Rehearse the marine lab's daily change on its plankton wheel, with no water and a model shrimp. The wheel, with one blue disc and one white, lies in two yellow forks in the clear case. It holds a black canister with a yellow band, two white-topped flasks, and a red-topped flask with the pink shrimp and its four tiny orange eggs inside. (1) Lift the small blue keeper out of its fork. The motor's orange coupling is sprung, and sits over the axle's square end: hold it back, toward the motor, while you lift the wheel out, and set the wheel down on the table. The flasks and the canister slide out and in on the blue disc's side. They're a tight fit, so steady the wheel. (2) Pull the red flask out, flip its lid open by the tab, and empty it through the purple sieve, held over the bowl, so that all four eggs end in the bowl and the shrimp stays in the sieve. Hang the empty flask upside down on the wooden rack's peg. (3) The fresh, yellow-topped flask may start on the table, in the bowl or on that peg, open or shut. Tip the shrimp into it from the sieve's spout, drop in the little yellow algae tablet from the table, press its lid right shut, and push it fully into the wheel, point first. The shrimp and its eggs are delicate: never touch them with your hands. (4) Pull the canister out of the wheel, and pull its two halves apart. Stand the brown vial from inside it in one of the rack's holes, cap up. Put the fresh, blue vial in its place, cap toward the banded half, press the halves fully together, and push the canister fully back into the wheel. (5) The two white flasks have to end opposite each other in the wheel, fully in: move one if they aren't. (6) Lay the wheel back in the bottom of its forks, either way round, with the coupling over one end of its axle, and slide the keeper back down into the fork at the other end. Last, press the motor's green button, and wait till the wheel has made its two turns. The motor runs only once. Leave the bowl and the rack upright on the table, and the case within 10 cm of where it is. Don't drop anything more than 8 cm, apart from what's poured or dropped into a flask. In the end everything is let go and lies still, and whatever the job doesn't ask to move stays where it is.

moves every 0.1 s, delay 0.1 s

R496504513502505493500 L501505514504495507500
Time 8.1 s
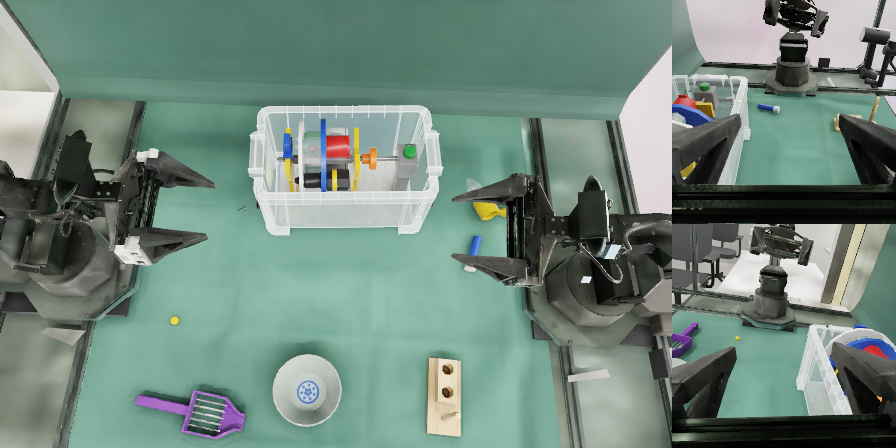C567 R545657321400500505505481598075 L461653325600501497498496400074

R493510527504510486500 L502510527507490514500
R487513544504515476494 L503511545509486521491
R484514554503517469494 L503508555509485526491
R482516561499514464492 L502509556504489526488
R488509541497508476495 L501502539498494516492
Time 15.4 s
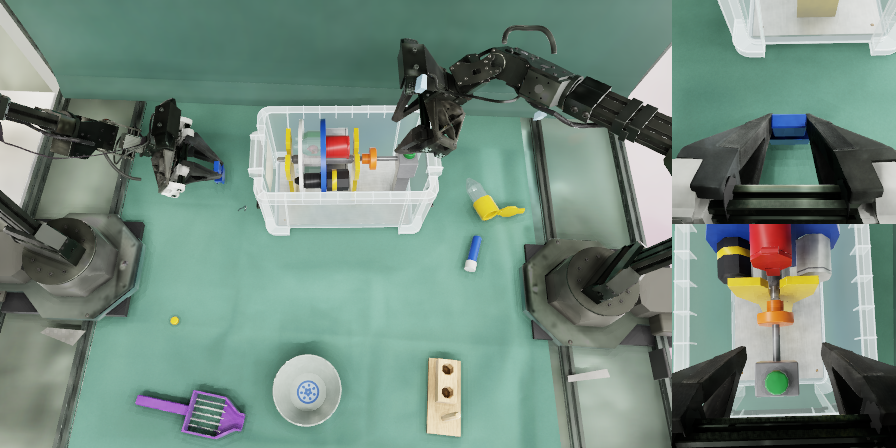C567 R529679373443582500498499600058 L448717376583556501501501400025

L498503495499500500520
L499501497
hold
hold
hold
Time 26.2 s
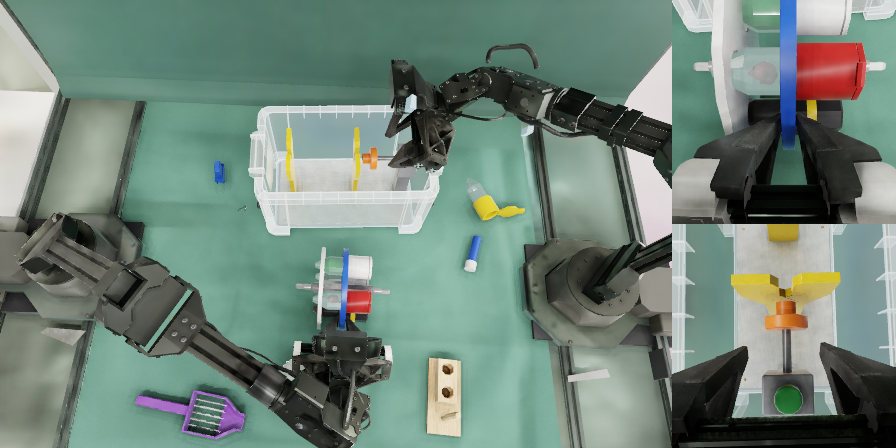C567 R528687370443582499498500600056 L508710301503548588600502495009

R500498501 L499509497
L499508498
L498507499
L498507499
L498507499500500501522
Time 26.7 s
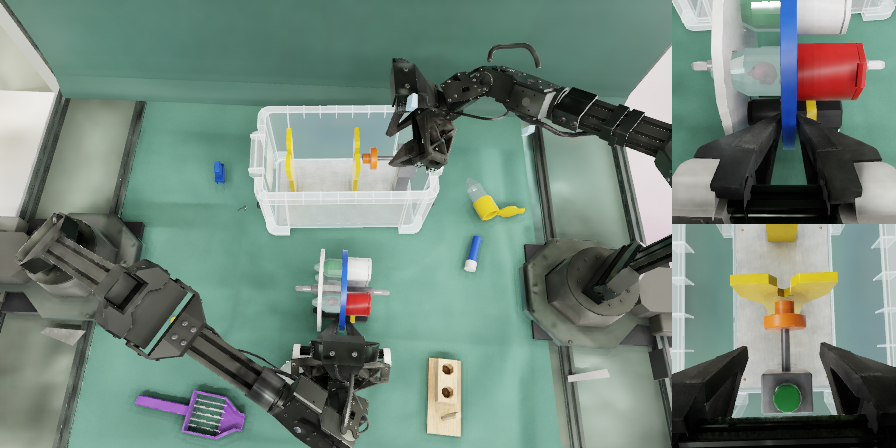C567 R528687371443582499498500600056 L508711301504546589600501495009

L498507499500500501522
L498505499500500501517
hold
hold
L500498500
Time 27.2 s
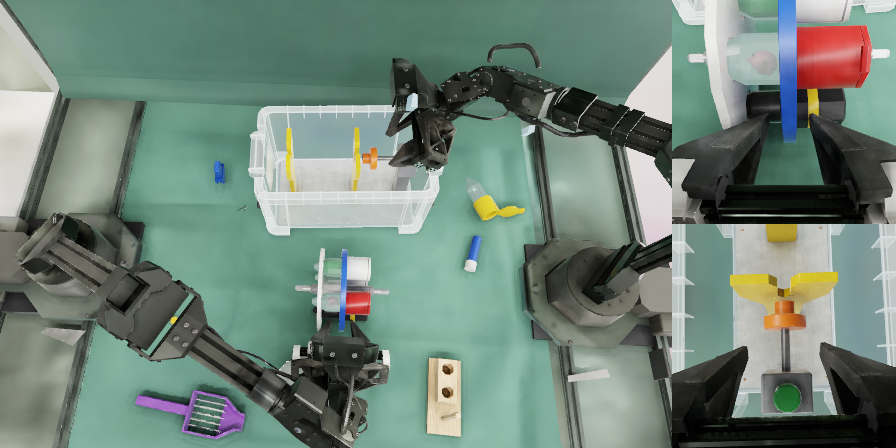C567 R528687371443582499498500600056 L508713301504547588600502495029

L500498500
hold
hold
L500498499
hold
L500498499
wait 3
R501490492504503502500 L500492486
R501481484508505504500 L501485473
R502479464511506506500 L498469477490501500500
R504485451512507508500 L496456487480502500500
R506496442510506511500 L494446509466501499500
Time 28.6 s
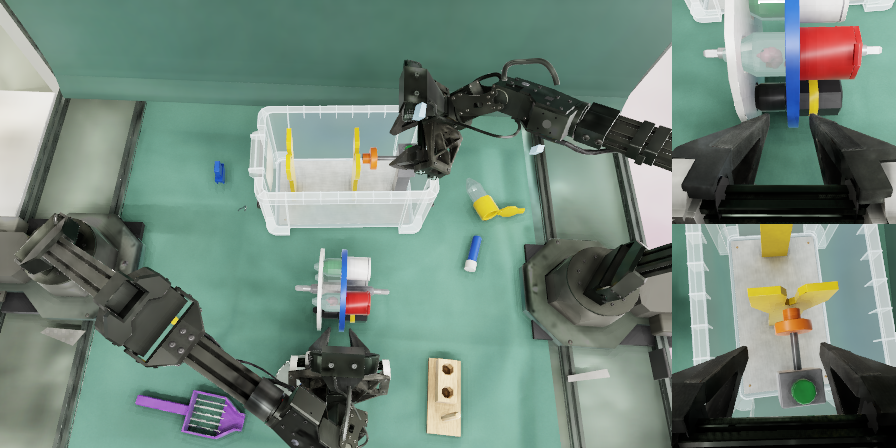C567 R528678362438577515510489599056 L506705294504554584600502494029

R506505439508503513500 L493445526458499499500
R506512438504498515496 L493459537454498499500
R506515438501495517500 L492473538453498499500
R507523443496492514500 L491486533452499499500
R506529445494489510500 L490492529452500499500
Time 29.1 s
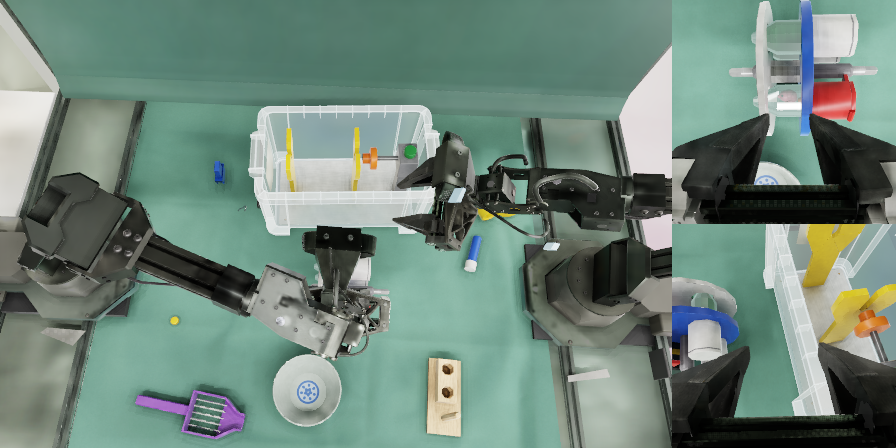C567 R529679335420558518515490598053 L504688307501595532600501494029

R505536458493490503500 L491494528453499499500
R504540467494492499500 L492494529453499499500
R498538479496495496500 L493496522458498499500
R493533487497497496500 L495498516463498498500
R490526494499499496500 L497504502476499498500
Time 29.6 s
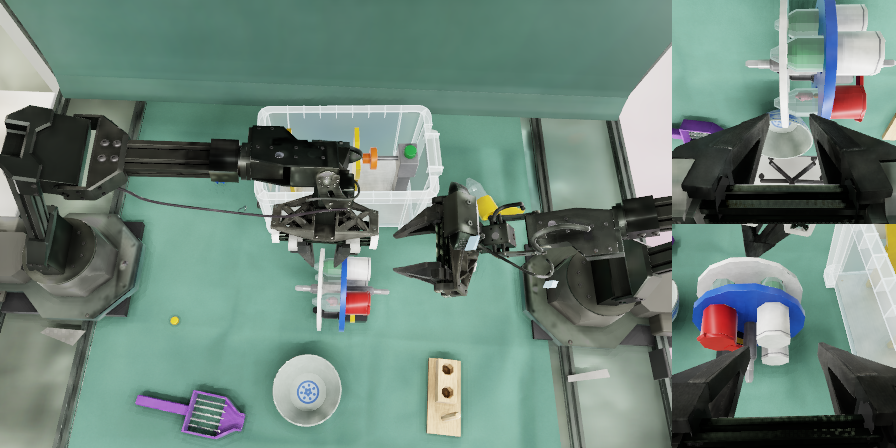C567 R527690323417555505506500600053 L500687320498595469600500495029

R490523497500499497500 L500509494488500499500
R493516498 L502508490495501499500
R496509498 L502506492
R499507498 L502503494
R500507497 L502502494
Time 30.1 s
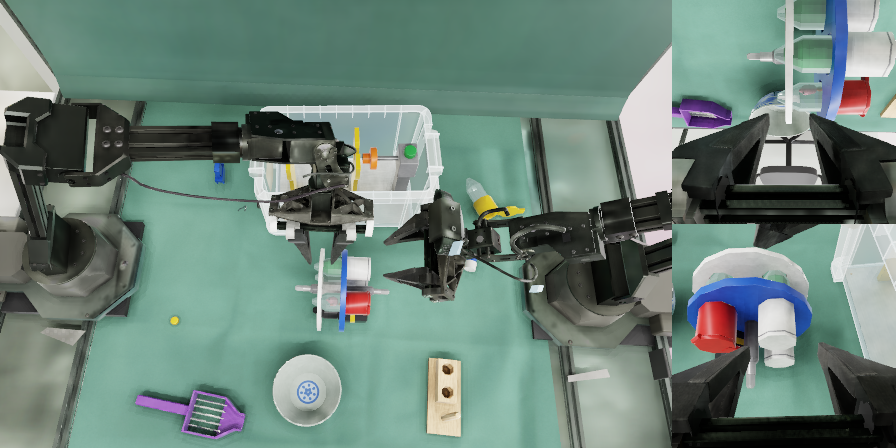C567 R525694322417556505506501600053 L499688320499592460600500496029

R499507497 L503501494
R500507498 L503501494
R500505498 L502502495
R500503499 L501502496
R499502499 L501503499
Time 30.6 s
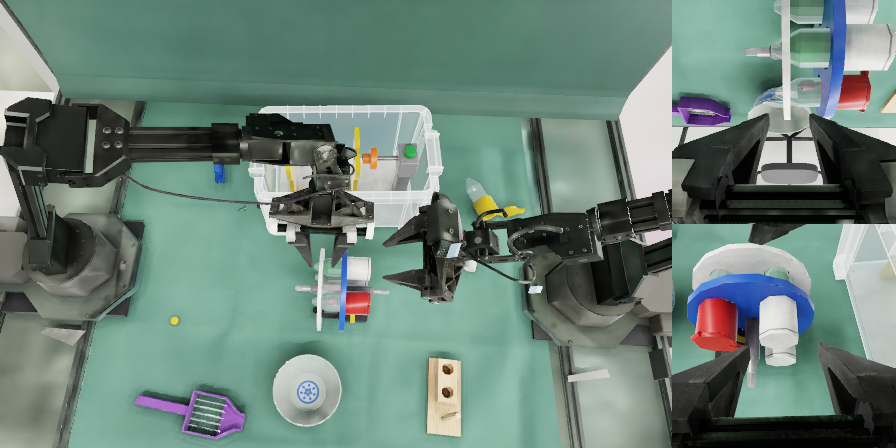C567 R525695322418557504505500600053 L500688319499591459600499496029

L500503500
L500502501
hold
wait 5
L499510496501499500500
L498521491501498499500
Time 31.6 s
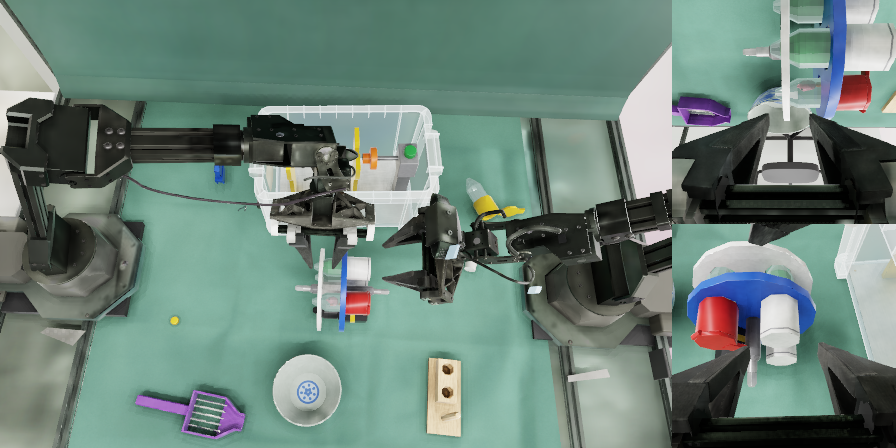C567 R525696322418557504505500600053 L500689318499591459600499495029

R493505499 L498524488
R485510498501500499500 L499521487
R481513498 L499517489
R479512499 L500515490
R482511499 L500509492
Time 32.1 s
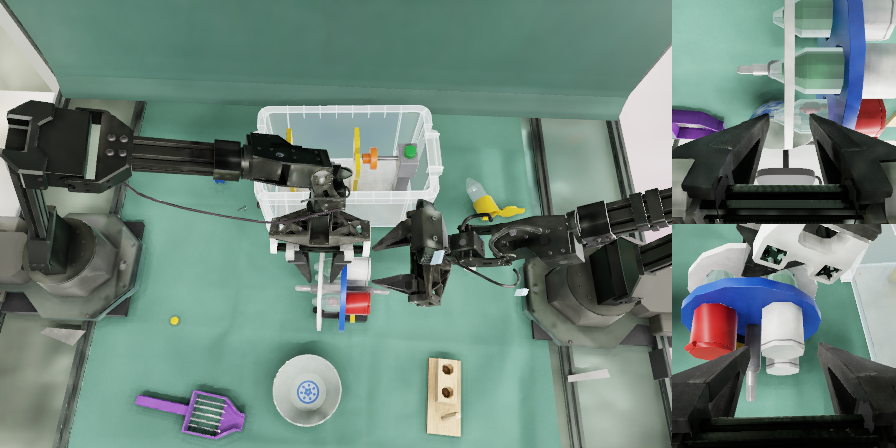C567 R519700321419558504504499600053 L499699315501591460600498497029

R485509501 L500505494
R488507500 L500502497
R489506501 L499502497
R494504501 L500501498500501500471
R497501501 L500500497500501500471
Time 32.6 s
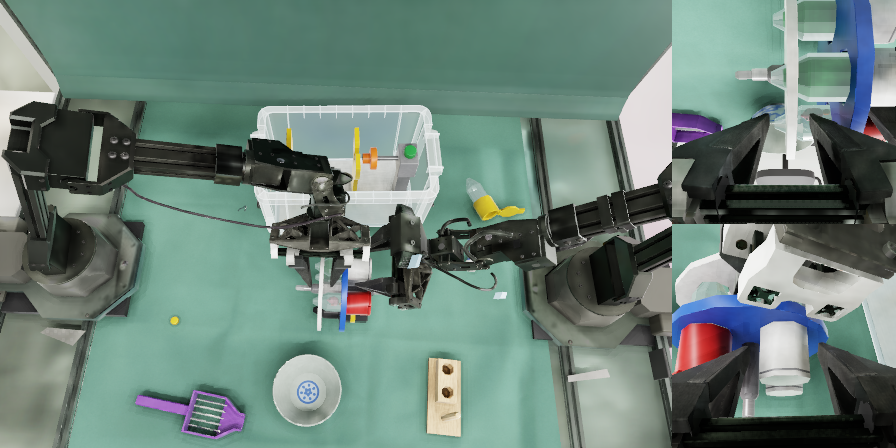C567 R513704321419558504504498600053 L499700314501591460600498497017

L500500497500500501484
L500500498
L500500498500500500495
L500499498500500500495
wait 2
R500499501500500500460
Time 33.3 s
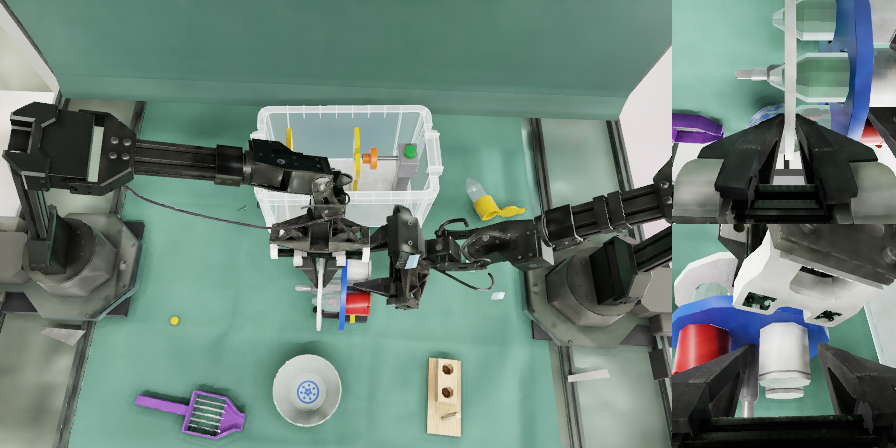C567 R513704321419558504504499600053 L499700314501591460600498497006

R500499501500500500460
R500499500500500500462
R501501500500500500465
R501500500500500500465
R501500500500500500465
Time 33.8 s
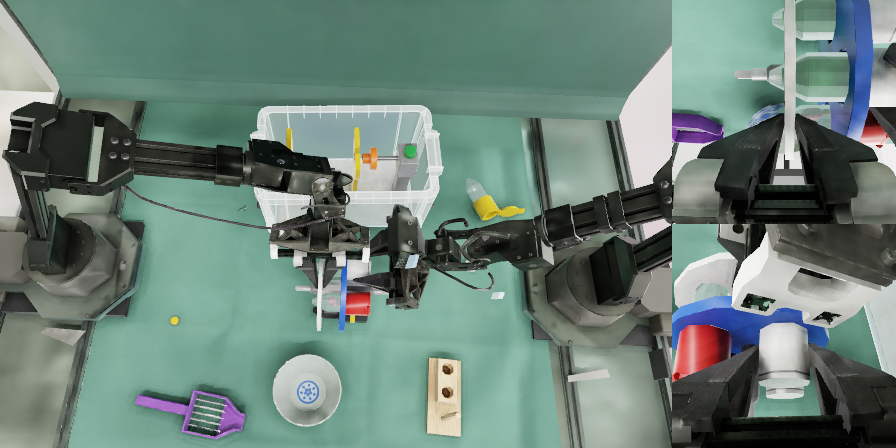C567 R513704321419558504504499600036 L499700314500591460600498497006

R510500500
R518500500
R531500500
R538500500
R539502500
R537502501
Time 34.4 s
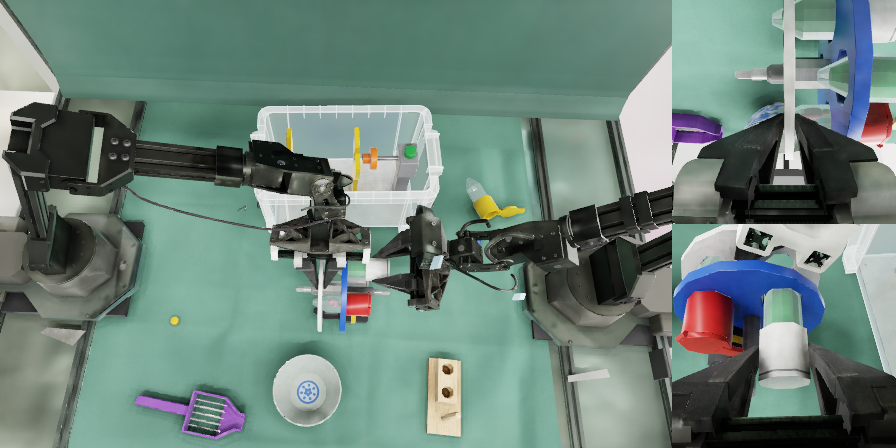C567 R524703321418557504505499600036 L499700313501592460600498497006

R530504500
R524505501
R515506500
R508505500
R505506500
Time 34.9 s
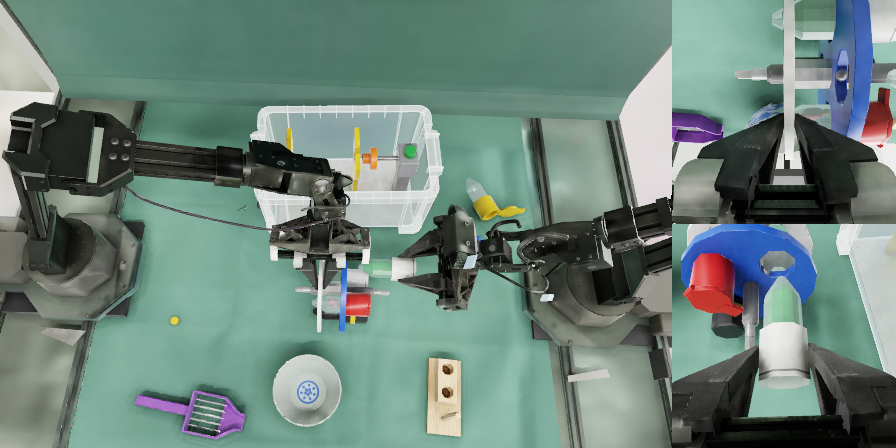C567 R532702321418556504505499600036 L499700313500591460600498497006

R504505499
R504506499
R503505500
R503504499
R502503499
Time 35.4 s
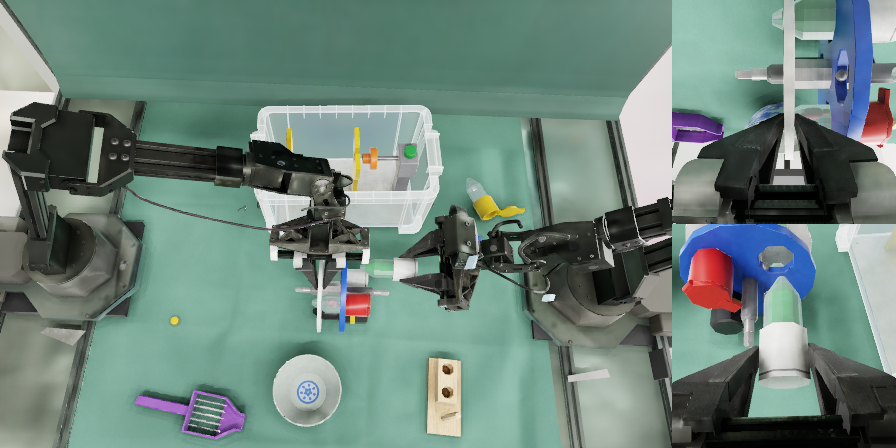C567 R533703321418557505505499600036 L499700313500591460600498497006

R501503499
hold
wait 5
R505492496505493507490
R511484492510487513490
R516486489512481515490
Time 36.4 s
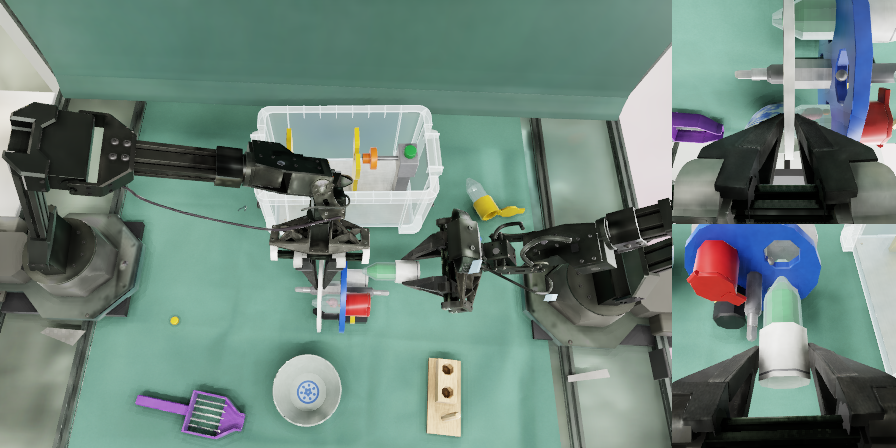C567 R535702319415553501497493600036 L499700313500591460600498497006

R518492489512480514490
R520509489507479506490
R520522487503478500490
R520536489497480492490
R518543489493482487490
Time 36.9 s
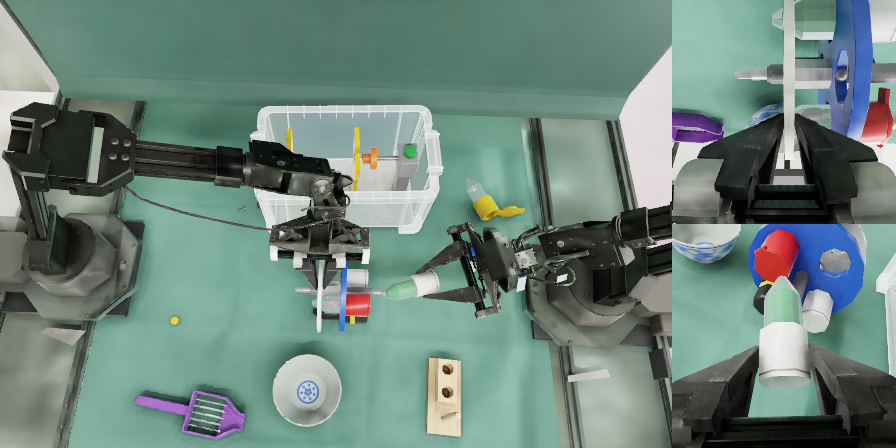C567 R541705314413545481470482594036 L499700313500591460600498497006

R514541492491487486490
R510535495491492488490
R503525499494496494490
R500521501497499498490
R498517503
